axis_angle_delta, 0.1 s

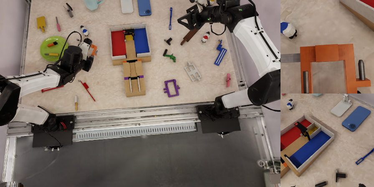R 364 -233 258, 49 62 -61, 71 -69 -13, 66. L 325 223 59, 73 -21 -65, -45 -87 -22, 54. Camera -143 -11 912, 28 -2 -96, -8 -100 0

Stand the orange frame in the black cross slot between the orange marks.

right position: -0.5 1.6 0.7; rotation: 0.47 0.62 0.63 4.6; gripper: 6.5
left position: 1.4 -2.3 3.2; rotation: -0.50 -0.82 -0.27 7.1; gripper: 4.2
